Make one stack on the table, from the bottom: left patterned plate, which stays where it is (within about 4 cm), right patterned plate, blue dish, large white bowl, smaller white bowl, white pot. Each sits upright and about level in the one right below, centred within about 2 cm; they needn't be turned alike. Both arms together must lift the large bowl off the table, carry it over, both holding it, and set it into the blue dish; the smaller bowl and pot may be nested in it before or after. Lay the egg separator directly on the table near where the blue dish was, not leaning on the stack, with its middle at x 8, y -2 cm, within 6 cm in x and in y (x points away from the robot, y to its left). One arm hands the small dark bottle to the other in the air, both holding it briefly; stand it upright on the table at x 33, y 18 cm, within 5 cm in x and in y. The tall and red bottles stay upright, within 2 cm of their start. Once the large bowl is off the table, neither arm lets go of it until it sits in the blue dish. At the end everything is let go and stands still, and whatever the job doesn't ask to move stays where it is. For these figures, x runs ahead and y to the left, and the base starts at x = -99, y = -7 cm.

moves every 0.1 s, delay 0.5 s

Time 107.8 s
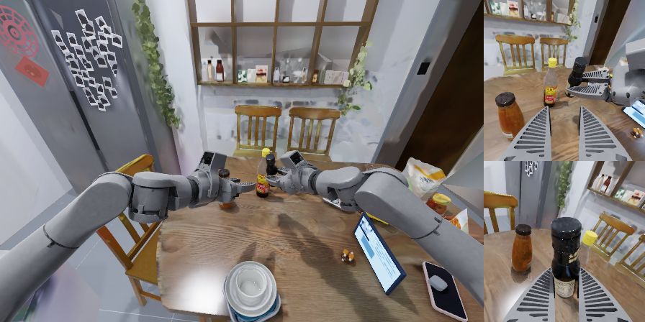C533 R530616402464548580579470554043e602593267 L507604378555550567581488443054e395575272 E500533

L510483508503501503500e506487517
L507489505e504492510
L503495502e501497504
hold
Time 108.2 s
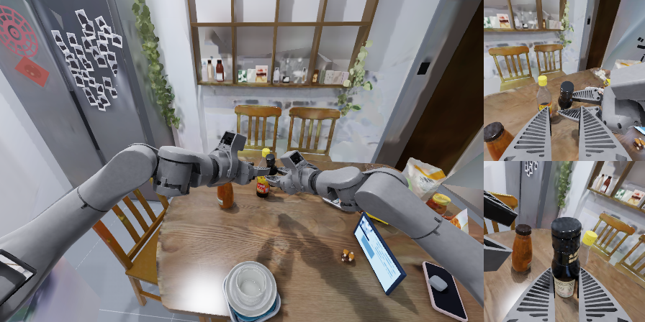C533 R530616402464548580579470554043e602593267 L517593384555549568579497439054e400569286 E500533

hold
hold
hold
hold
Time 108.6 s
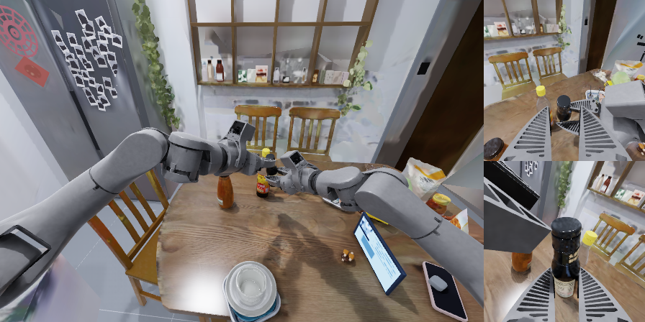C533 R530616402464548580579470554043e602593267 L520589386554549569578501438054e402565292 E500533

hold
L503502503
L505504507
L506505510
L507505511
L508504511
L508503511
L508503511
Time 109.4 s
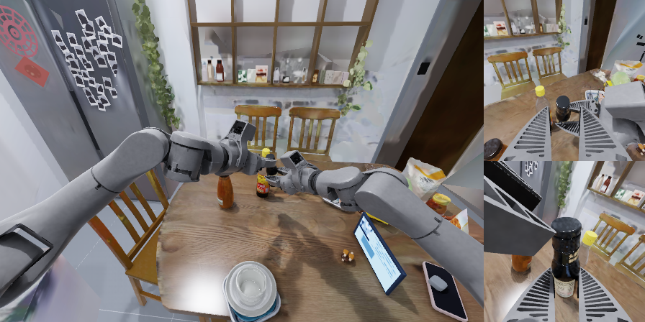C533 R530616402464548580579470554043e602593267 L521590387554549568578500438054e403565293 E500533

L508504511
L507503510
L506501508
L505500506
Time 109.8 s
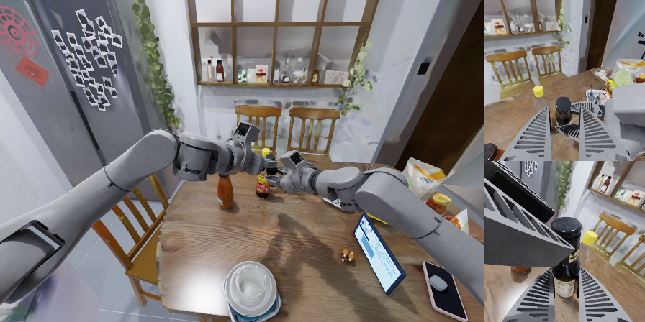C533 R530616402464548580579470554043e602593267 L524593391554550568578501438054e406566295 E500533

L504500505
L502499503501500500460
L501498502501500500460
L501498501501500499463
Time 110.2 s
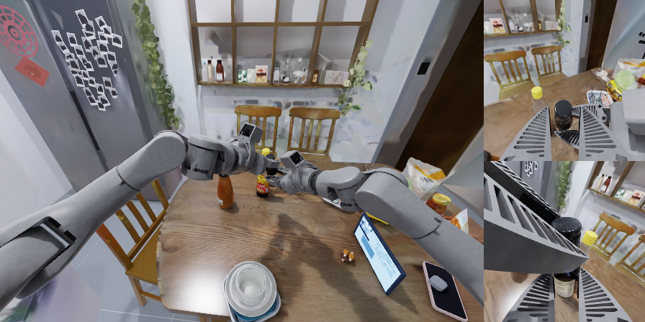C533 R530616402464548580579470554043e602593267 L526595394554550568578501438054e409566297 E500533

L502498500501501499469
L501498500501500499470
L501499500500500500470
hold
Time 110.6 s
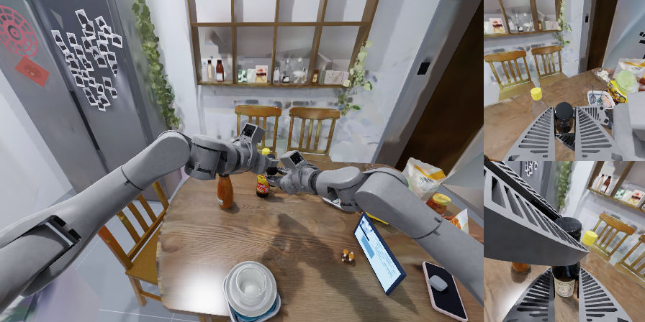C533 R530616402464548580579470553043e602593267 L527595395553550569578501438031e409566298 E500533

hold
hold
hold
hold
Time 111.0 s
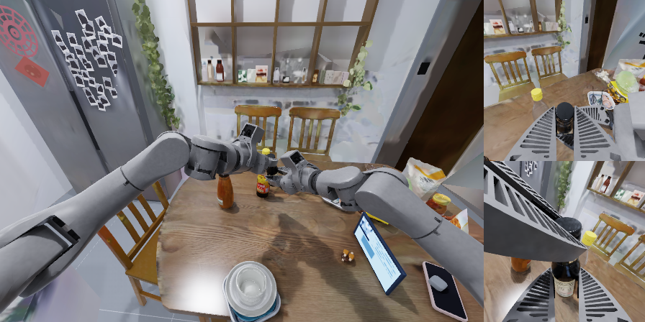C533 R530615402464548580579470553043e602593267 L527595395554549569578501438031e409566298 E500533

hold
R499501500500500500523
R499501500500500500523
R499501500500500500522
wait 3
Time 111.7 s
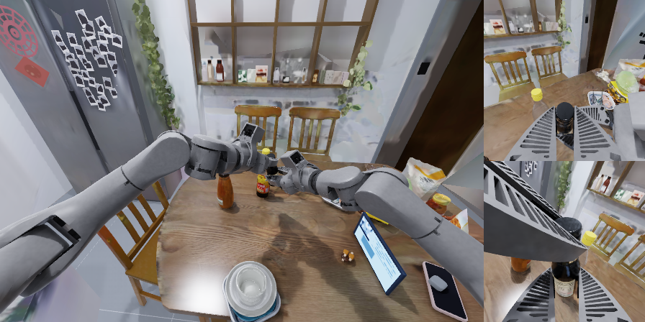C533 R530615402464548580579470553044e602593267 L527595395554549569578501438031e409566298 E500533

hold
R503495495500500500511 L498496504
R506490490500500500511 L496492508
R510486482499500500506 L493486514
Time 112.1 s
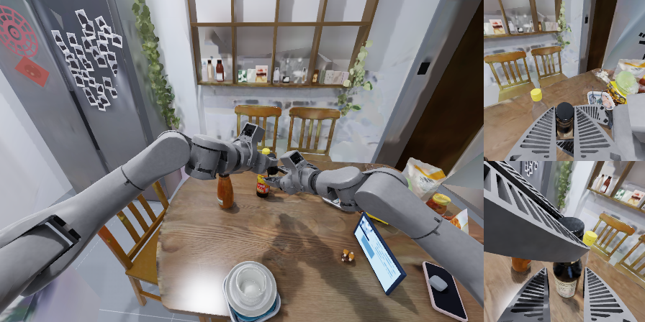C533 R529616402464548580579470554065e602593267 L527595395554549568578501438031e410566298 E500533

R511485476 L491482517
R510487478 L492482517
R508491480 L493485514
R505497488 L496491508
R502503494 L498496504
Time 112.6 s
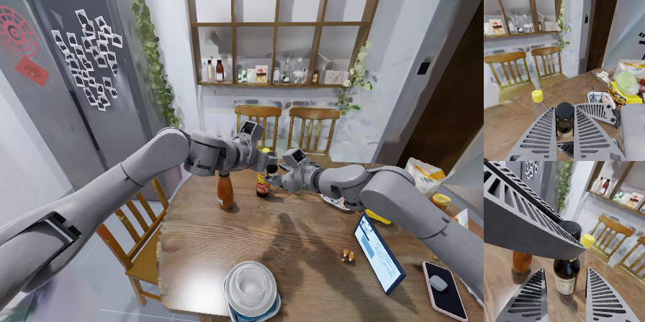C533 R531610399463547580579471553075e603593266 L526593398554549568578501437031e409564299 E500533

R501504497
R501503498
R502502499
R502502499
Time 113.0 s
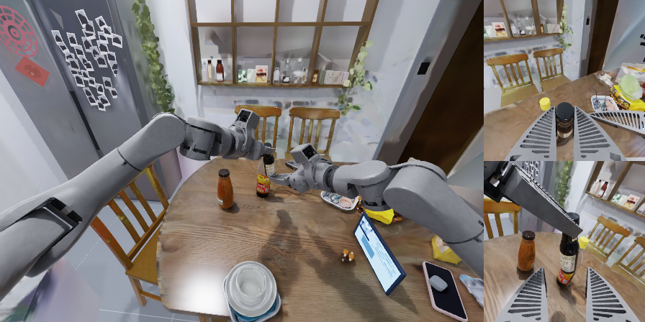C533 R534605393463547580579471554075e606592263 L524587403554549568578501438031e409560301 E500533

hold
hold
hold
hold
R502501501500501500461 L496504501
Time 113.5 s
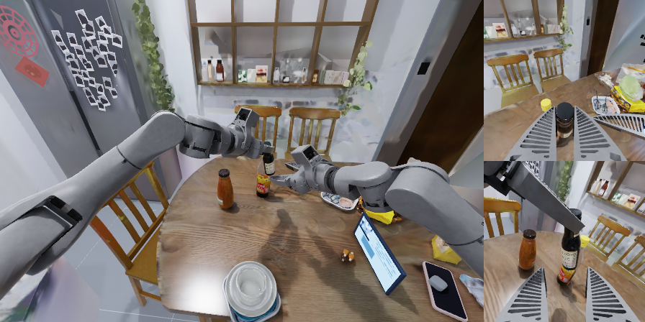C533 R534606392463548580579471554075e606592263 L524587403554549568578501438031e409560301 E500533

R505501502500501500461 L492508502499499501490
R509502503500502501480 L488511505498498502490
R513504505499503501500 L488512505498498501490
R513505505499504501500 L489512504498498501490
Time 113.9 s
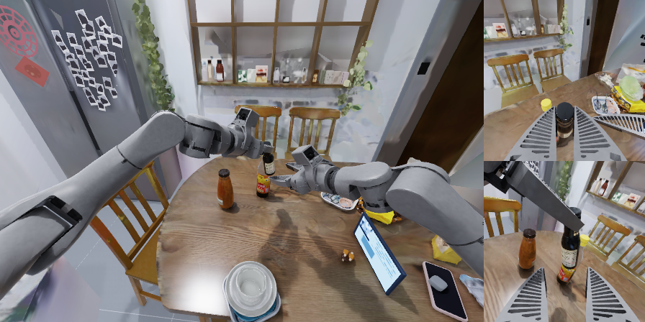C533 R534606392464548580579471554075e607592262 L524587403554549568578501438031e409560301 E500533

R513503505499504501500 L490512503498498501490
R513505504499504502500e505497497 L490513504498498501490
R514505505499504502500e506496497 L489514504498498502490
R515504506500504501500 L489515504497499502490
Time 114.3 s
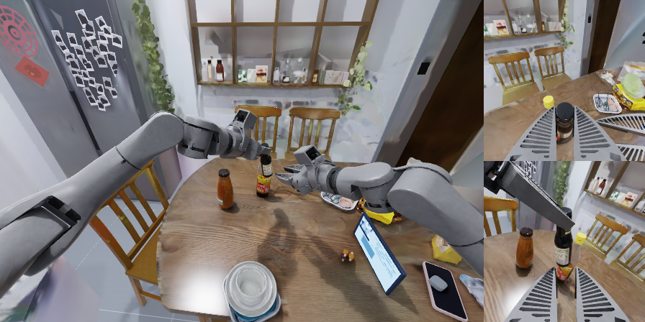C533 R538607393465548581581471552035e607592262 L521590404553551568579501438031e409560301 E500533

R514503506500504501500 L490514504
R513504506499504501500 L490512505498498501490
R513504506499505502500 L490512506498498501490
R514504505499505502500 L491513506498498501490
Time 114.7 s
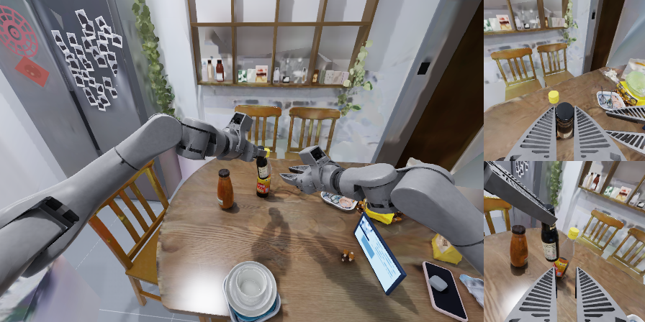C533 R543608394469549582584474548035e607592261 L517594406550553568580500440031e408560300 E500533

R513505504499504502500 L491513505
R513506504499504501500 L490511506499499502490
R513506505499505501500e501499500 L491512506498498502490
R513505505499505502500e501499501 L491511507498498502490
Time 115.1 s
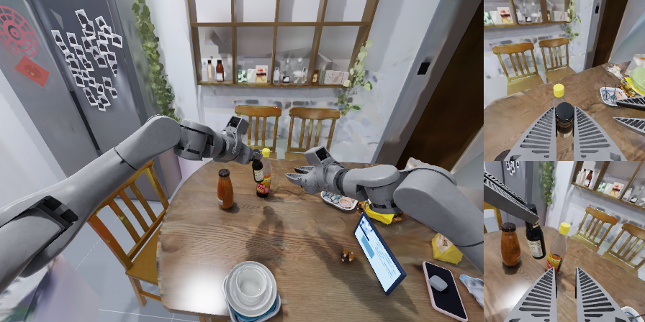C533 R549609397473549583587475543035e607592260 L514599407549556567581499442031e408559300 E500533

R514504506499505502500 L493512507
R514503506499505502500 L493512507499499501490
R513504505499505502500 L493511508498498501490
R513505505499505502500 L493509509
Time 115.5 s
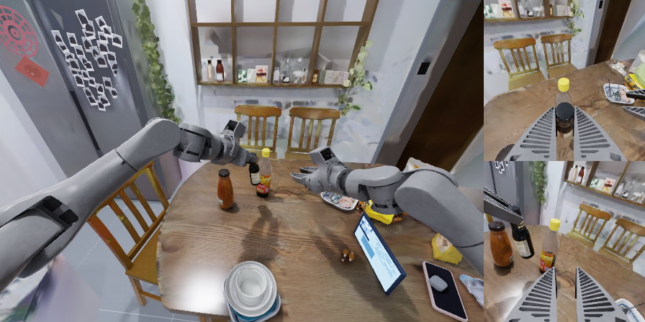C533 R554612398477550584590478538035e606593259 L510603409547559566582499443031e408559300 E500533

R513506505499505502500 L494509508499499501490
R513507504499506502500 L493511508498499502490
R513507504498506502500 L494510510
R513507504498505502500e501499503 L495510509499499501490
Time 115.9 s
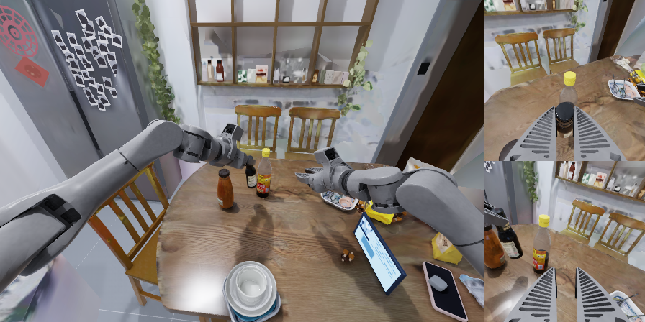C533 R559613400482550585593480532035e605593259 L508608412544561565583499444031e409559301 E500533

R514504506499506501500e502497503 L495509509498498501490
R514502507500506501500 L496508510
R512502506500505502500 L496509510499499502490
R512503506499506503500 L495510510499498502490
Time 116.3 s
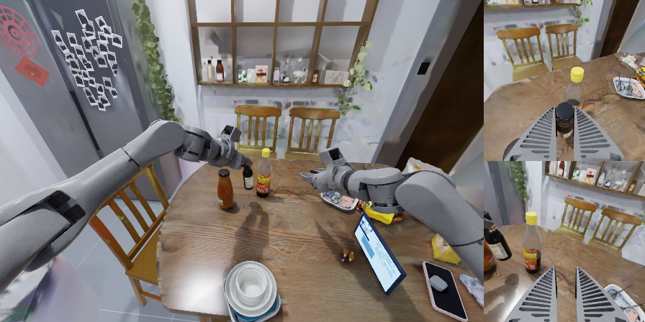C533 R565616401487551585595483525035e604595260 L505612415543564564584499445031e410558303 E500533

R513504506499507503500 L496508511499498501490
R512504506499506502500 L497510511498499501490
R513504505499506502500e498500504 L498508512
R513503505499506502500e498499505 L498507513499499501490
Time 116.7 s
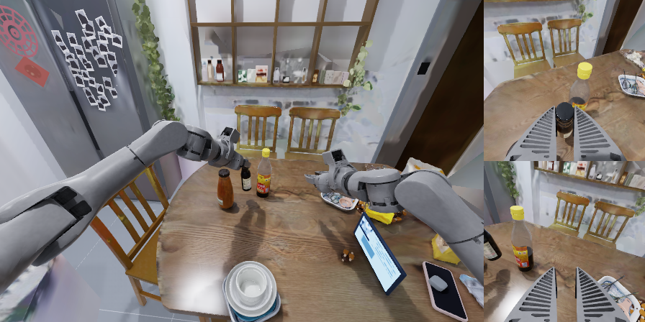C533 R570618403492553585597485518035e603595261 L504616418540566563585499447031e412557304 E500533

R513503507499506502500 L498507512499498501490
R512504507499507502500 L499507512499498501490
R513504506499507502500 L500507512499499501490
R512504505499507503500e496501505 L500507513499499501490
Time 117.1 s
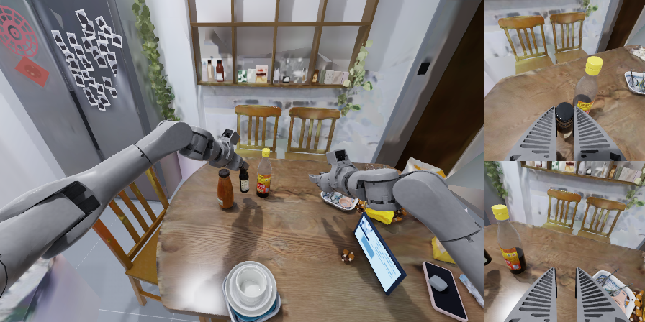C533 R575620404498554584599489510035e600597262 L502620422539568562585499448031e416556307 E500533

R512504505499507503500e497500505 L499505514499498501490
R513503506499507502500 L500506514
R512503506499507502500 L501506514499499501490
R511504506499507503500 L501506513499499502490
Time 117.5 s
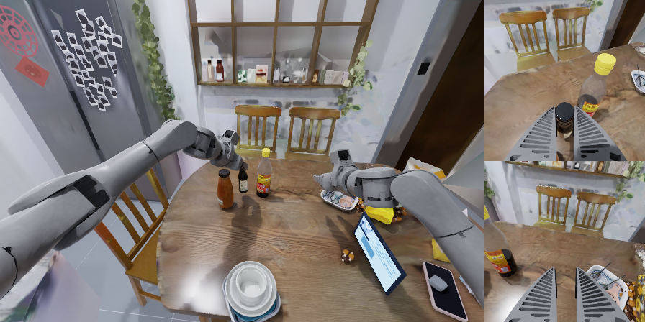C533 R581622406505556583600491501035e598597264 L502624426536571561587499450031e420554310 E500533

R512504506499507503500 L502504514499499502490
R512504506499507503500 L503504514499499501490
R512504506499507503500 L502503515499499501490
R512504505499507502500 L502505510
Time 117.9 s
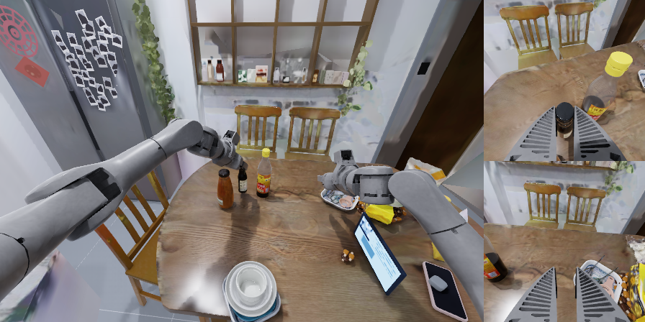C533 R586624407511558581599494491035e595598266 L501628430534573559587498452031e425551313 E500533

R512504506499508502500 L502506505
R512503506499508503500 L500507502
R511503506500508504500 L499507501
R512503506500508503500e479502511 L499507500
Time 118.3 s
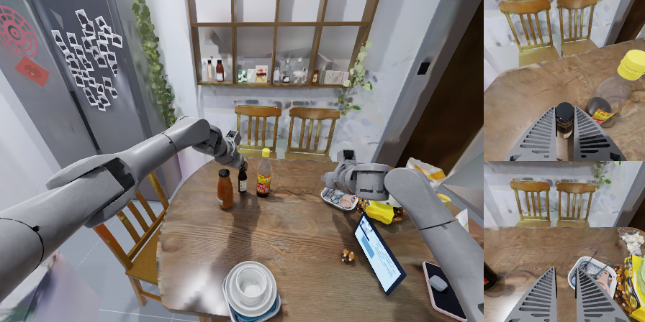C533 R591627408516560578598497482035e591598269 L502631435532575558588499453031e432548316 E500533

R512504506499508503500e476501513 L500506500
R509506505498508503500 L499505501
R510506505498508503500 L499503501
R512504506499508503500 L499502500501500500516
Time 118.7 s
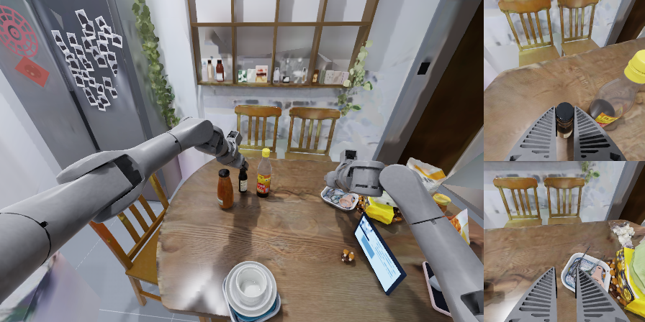C533 R596629410523562575596500471035e586599272 L502632436532575558588499453031e435547317 E500533

R513503506499509503500 L500501500501500500516
R514504506499509502500e475495515 L499501501500499500515
R513504506499509502500e473494516 L498501501
R504507506498507504500 L499501500
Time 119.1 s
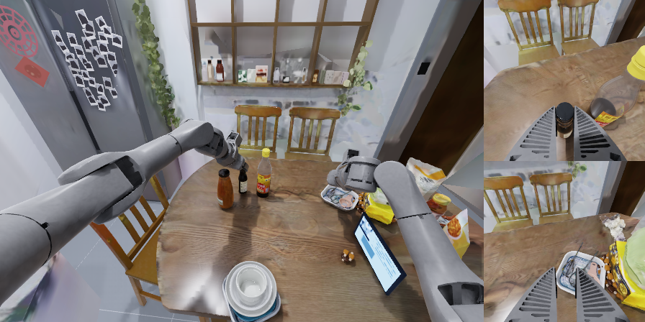C533 R601632411528565570592502461035e579599276 L502634436532575558588499453031e435547317 E500533

R508505506498508503500
R512503506499509503500 L500496499
R512503506499510503500e476488517 L498493497
R513504505499509502500e475487517 L498491495
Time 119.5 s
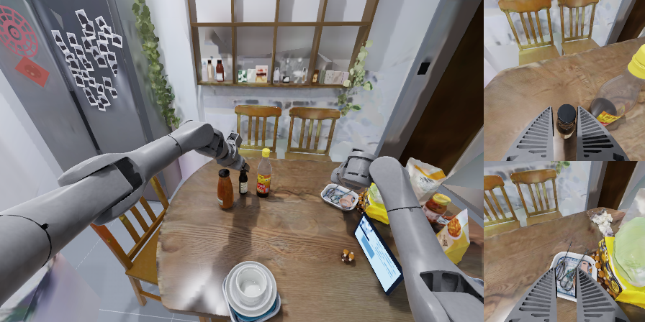C533 R608635412535567565586504449035e573597282 L502634436532575558588499453044e435548317 E500533

R501506507499506504500 L497490494
R506506506499506503500 L497489493
R509502505500506501500 L497493494
R510502505500505501500e486488512 L497494494
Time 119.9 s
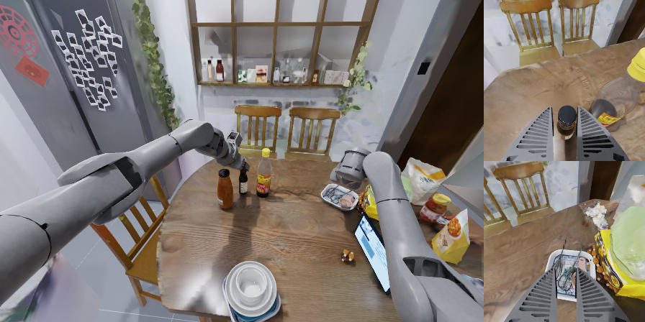C533 R615637413541571558578505438035e567594287 L502632436532574559588499453044e434547317 E500533

R510503505500504501500e485487513 L497493494
R500504506500502502500 L498493495
R502503505499502502500 L498494495
R507502504500503501500 L498494495
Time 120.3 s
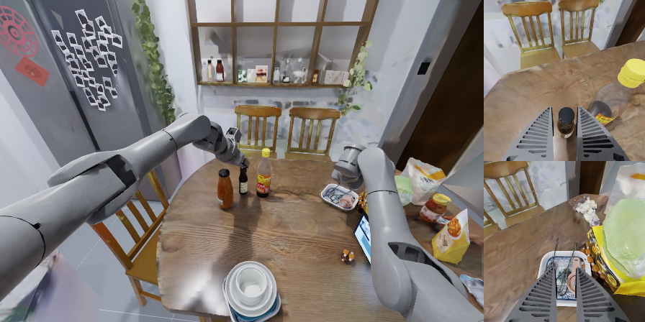C533 R616640414542573554573507432035e561589293 L501627435532574559588499453044e431547316 E500533

R508500505500503500500e491489510 L498494496
R508501504500503500500e490488510 L498495496
R498501506 L498496496
R501501505500501501500 L499496496
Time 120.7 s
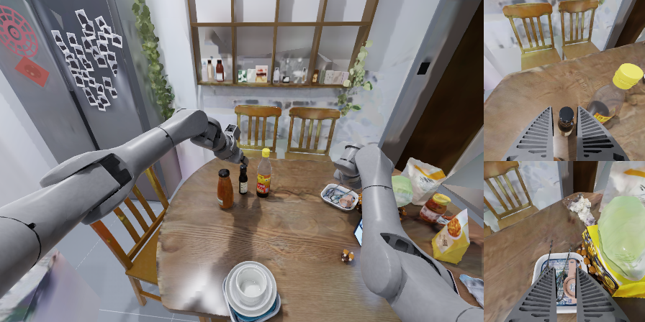C533 R619643415543575550570508429035e558586296 L501623433532574559589499453044e429547315 E500533

R505500503e495491507 L499497497
R505498503501502500500e493491506 L499498497
R497499504 L499498497
R498499503 L499497497
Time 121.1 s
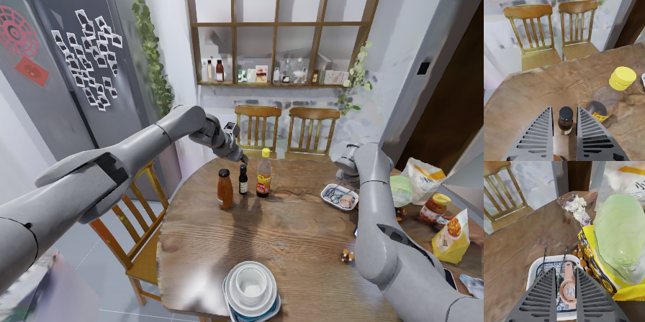C533 R622644416544575549567508426035e557582299 L500620432532574559589499453044e427546315 E500533

R501499502500501500500 L499497497
R502499502e496493505 L499498497
R502497503 L499499498
R498497504 L499499498e497494500
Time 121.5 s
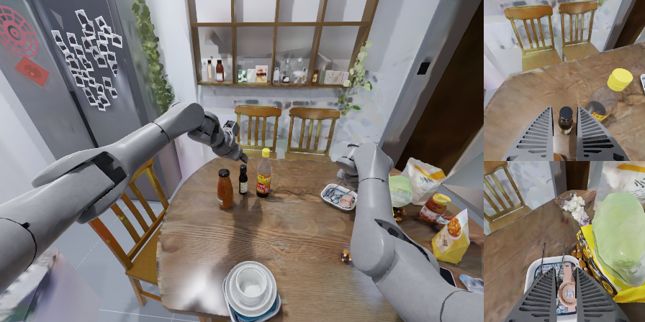C533 R624645416545576548566508425035e555580301 L500619432532574559589499454044e426546315 E500533

R499499503 L499498498e497493500
R501500502 L498494501
R502499502500501500500 L500495500
R502498502e496494504 L500497499
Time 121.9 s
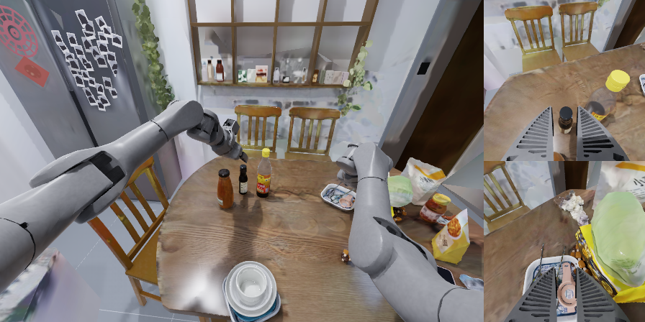C533 R625645416545576547565508424035e555579301 L500618431532574559589499454044e426546315 E500533

R503497502 L500498499
R498497504 L499498498
R500498502 L499498498
R500499502 L499498498
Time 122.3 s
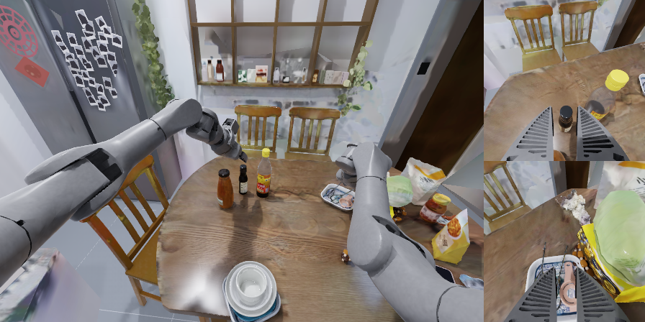C533 R624646417545576547565509424035e554578302 L499617431531575559589499453044e425544315 E500533

L500499498
hold
R501498501 Le498495500
Le498494500
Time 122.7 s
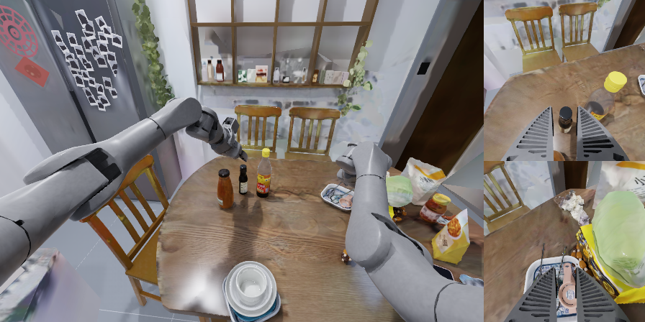C533 R625646417545576547564508424035e554577303 L499616431532574559589499454044e425544315 E500533

L498497502
hold
hold
hold
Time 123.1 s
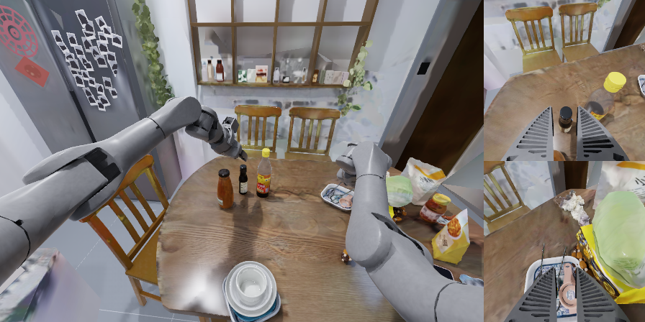C533 R625645417545576547564509424035e554577303 L499616430532575558588499453044e424544315 E500533

hold
hold
hold
R501506501500501500485
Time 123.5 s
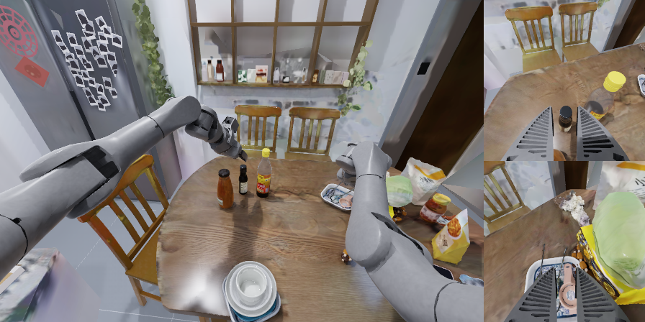C533 R625645417545576547564508424035e554577303 L499615430531575559589499453044e424543315 E500533

R503511502500501500485
R504513502500500500494
R506513501
R506514501
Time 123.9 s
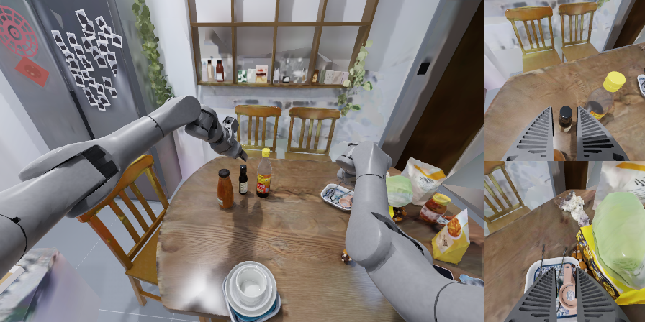C533 R625645417545576547564509424035e554577303 L499615430532575559588499453044e424543315 E500533

R506514501
R505513501
R504512501
R503512501
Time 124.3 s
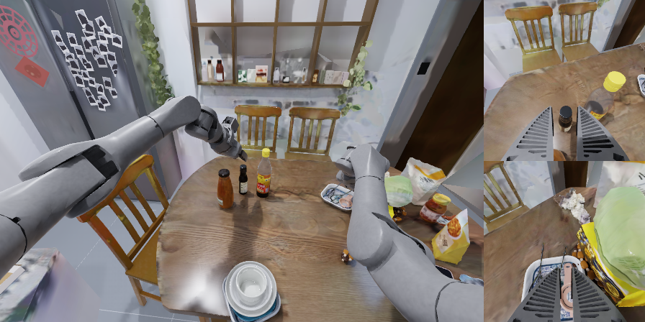C533 R626649418545576547564509424020e555577303 L499615430532575558588499453044e424543315 E500533

R502512501
R502512501
R502512500
R501510500
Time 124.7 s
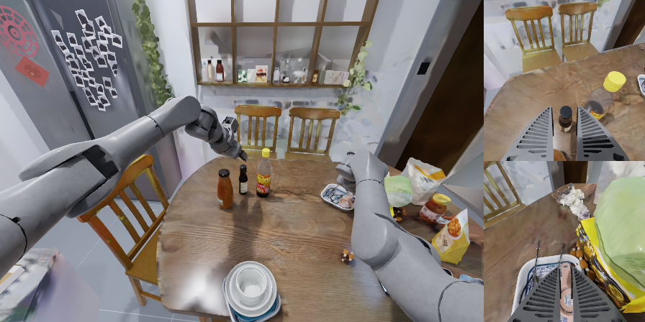C533 R628655418545576547564509424020e557577303 L499615430532575558588499453044e424543315 E500533

R501508500
R501505500
R501503500
R500501500500499500523
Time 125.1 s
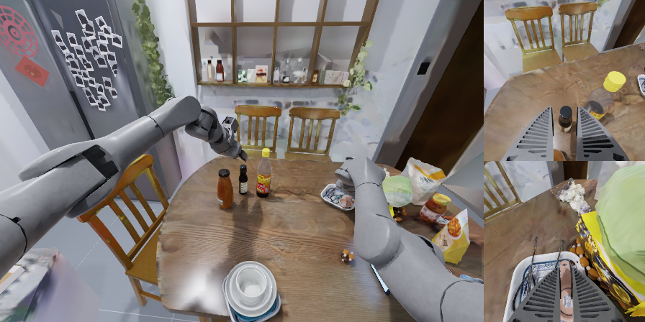C533 R628660418545576547564509424020e558577304 L499615430532575558588499453044e424543315 E500533

R500500500500499500523
R501501499499500499512
R499503499
hold
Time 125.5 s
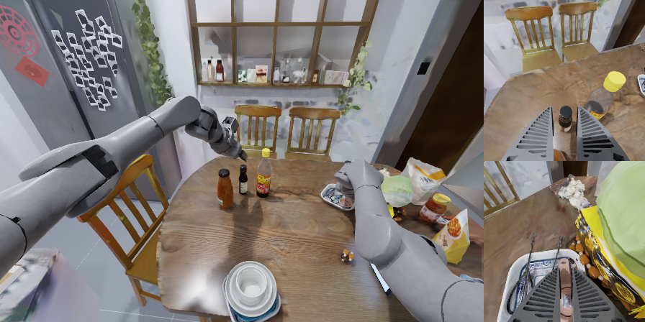C533 R628662418545576547564509424020e559577304 L499615430532575558588499453044e424543315 E500533

hold
hold
R501503500500500500493
R501507500500500500493
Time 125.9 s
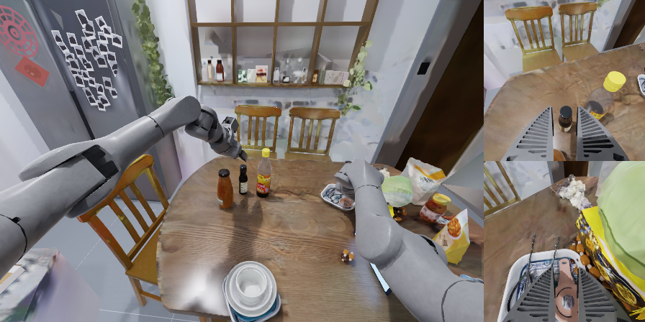C533 R628663419545576547564509424042e559577304 L499615430532575558588499453045e424543315 E500533

R500506500
R499504501
R499502501500500500465
R499501500500500500465
R499500500500500500482
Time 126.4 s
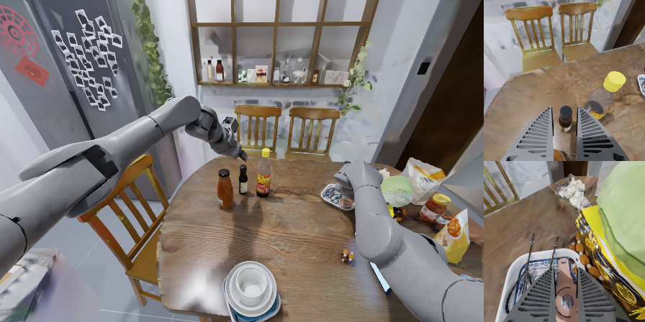C533 R629664418546576546564508424035e559577304 L499615430532575558588499453045e424543315 E500533

R499500500500500500482
R499501500500500500482
R499497500
R499493500
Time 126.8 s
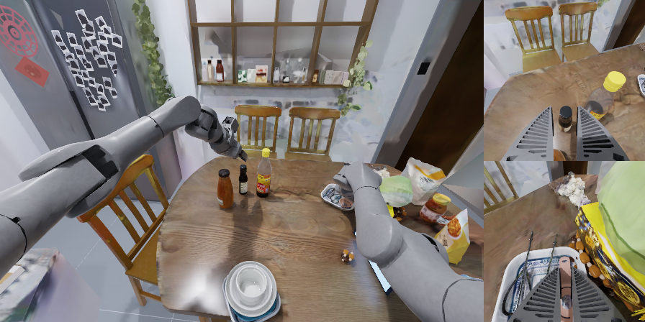C533 R629665418546576546564508424018e560577304 L499615430532575558588499453045e424543315 E500533

R498485498
R496480496
R489474494500496501490
R484469491500492501490
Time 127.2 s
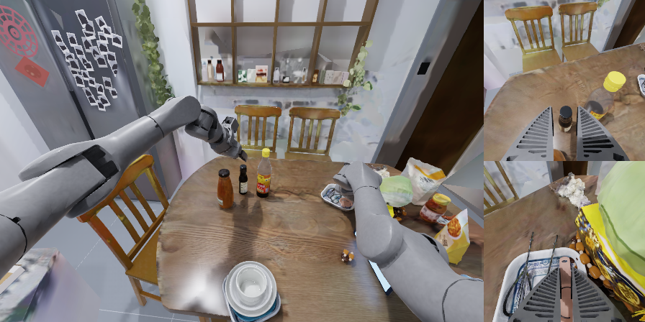C533 R629664419546575547564509424018e559577304 L499615430532575558588499453045e424543315 E500533

R482476489499492501490
R482485488499494501490
R488495493499496501490
R494501497
